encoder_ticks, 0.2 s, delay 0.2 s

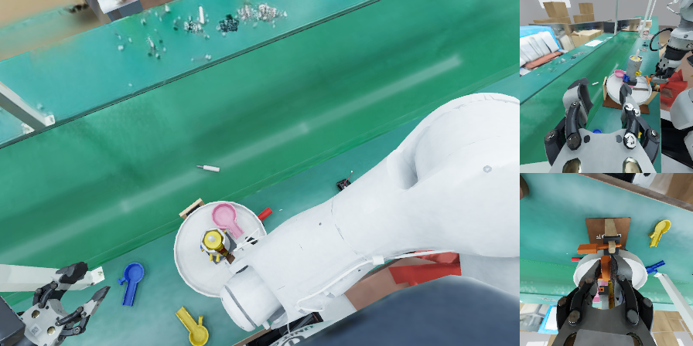R joints 53 -97 -38 -121 -66 -39 -5, 207 13 190, -1 1 -100, -24 97 2, 16. L joints -25 12 43 -110 41 -47 33, 346 270 331, 43 -90 -9, -90 -43 0, 50. Camera 216 4 910, 29 -14 -95, -44 -90 0
2650,943,1619,671,1293,1608,1988,16,1758,2180,2536,800,2517,1516,2424,50

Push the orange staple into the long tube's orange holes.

2649,923,1630,691,1284,1598,1976,0,1758,2180,2536,800,2517,1516,2424,51
